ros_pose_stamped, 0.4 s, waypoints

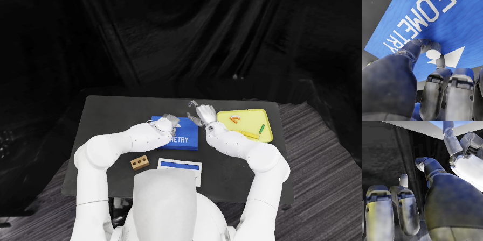R 617 -77 152, 51 60 -61, -84 19 -51, 29, tips -45 -77 198, -43 -113 198, -22 -77 99, -3 -78 93, 16 -85 82. L 537 6 65, 0 0 -100, 100 -5 0, 20, tips -46 78 195, -47 106 195, -28 75 100, -8 77 94, 9 86 86. Camera 78 -28 1154, 43 -1 -90, -1 -100 0
right_pose: {position: {x: 0.6166, y: -0.0773, z: 0.1516}, orientation: {x: -0.636, y: 0.633, z: 0.035, w: 0.440}}
right_gripper: {position: 0.0292}
right_thumb: {thumb_x: -0.0454, thumb_y: -0.0775, thumb_z: 0.1984}
right_index: {index_x: -0.0433, index_y: -0.1133, index_z: 0.1978}
right_middle: {middle_x: -0.0223, middle_y: -0.0771, middle_z: 0.0987}
right_ring: {ring_x: -0.0027, ring_y: -0.0781, ring_z: 0.0930}
right_little: {little_x: 0.0159, little_y: -0.0850, little_z: 0.0825}
left_pose: {position: {x: 0.5368, y: 0.0056, z: 0.0652}, orientation: {x: 0.725, y: 0.689, z: 0.002, w: 0.000}}
left_gripper: {position: 0.0199}
left_thumb: {thumb_x: -0.0461, thumb_y: 0.0777, thumb_z: 0.1955}
left_index: {index_x: -0.0475, index_y: 0.1063, index_z: 0.1948}
left_middle: {middle_x: -0.0276, middle_y: 0.0749, middle_z: 0.0999}
left_ring: {ring_x: -0.0079, ring_y: 0.0769, ring_z: 0.0940}
left_little: {little_x: 0.0094, little_y: 0.0859, little_z: 0.0862}

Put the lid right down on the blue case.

right_pose: {position: {x: 0.6166, y: -0.0774, z: 0.1515}, orientation: {x: -0.636, y: 0.633, z: 0.035, w: 0.440}}
right_gripper: {position: 0.0315}
right_thumb: {thumb_x: -0.0451, thumb_y: -0.0782, thumb_z: 0.1981}
right_middle: {middle_x: -0.0223, middle_y: -0.0772, middle_z: 0.0986}
left_pose: {position: {x: 0.5370, y: 0.0051, z: 0.0597}, orientation: {x: 0.725, y: 0.689, z: 0.002, w: 0.000}}
left_gripper: {position: 0.0114}
left_thumb: {thumb_x: -0.0462, thumb_y: 0.0775, thumb_z: 0.1956}
left_ring: {ring_x: -0.0078, ring_y: 0.0768, ring_z: 0.0942}
left_little: {little_x: 0.0094, little_y: 0.0860, little_z: 0.0861}
